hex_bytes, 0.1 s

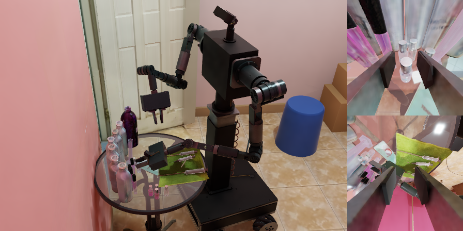R -81 1100 1552, 15 88 -44, 91 6 41, 28. L -184 1243 1373, -91 41 -8, -9 0 100, 33. Camera 1303, 0 56 83, 100 0 0

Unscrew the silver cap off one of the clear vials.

800800800800800800ACA7D77FD810800800800972
